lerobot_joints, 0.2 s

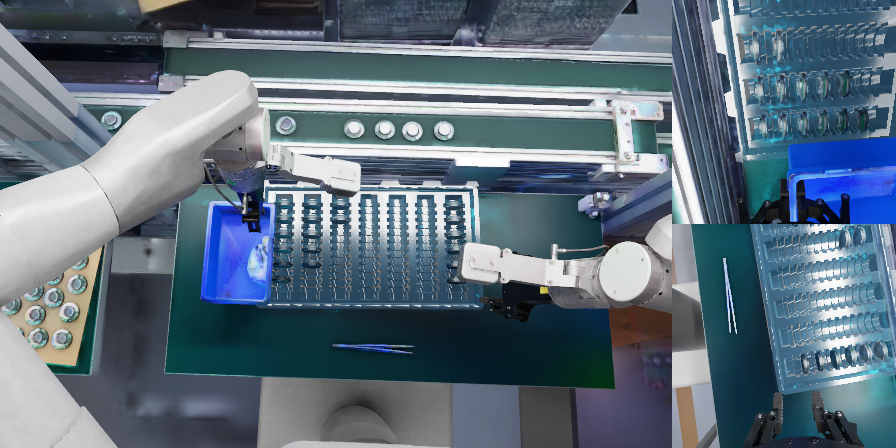R joints 132 71 -137 -131 58 42 39, 288 -163 150, 6 39 -92, 99 -12 2, 28. L joints -118 34 130 -95 -47 43 -60, 408 178 105, -6 0 -100, -100 0 6, 6. Camera 183 53 961, 23 1 -97, 3 -100 0
{"right_j1.pos": 131.9, "right_j2.pos": 70.5, "right_j3.pos": -137.0, "right_j4.pos": -130.8, "right_j5.pos": 57.6, "right_j6.pos": 41.8, "right_j7.pos": 39.4, "right_grip.pos": 41, "left_j1.pos": -117.9, "left_j2.pos": 33.8, "left_j3.pos": 130.4, "left_j4.pos": -94.9, "left_j5.pos": -46.9, "left_j6.pos": 42.9, "left_j7.pos": -60.3, "left_grip.pos": 9}

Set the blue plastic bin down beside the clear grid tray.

{"right_j1.pos": 132.9, "right_j2.pos": 79.7, "right_j3.pos": -139.3, "right_j4.pos": -128.9, "right_j5.pos": 51.2, "right_j6.pos": 38.7, "right_j7.pos": 46.0, "right_grip.pos": 43, "left_j1.pos": -116.7, "left_j2.pos": 41.6, "left_j3.pos": 131.3, "left_j4.pos": -96.6, "left_j5.pos": -39.9, "left_j6.pos": 40.2, "left_j7.pos": -62.3, "left_grip.pos": 0}
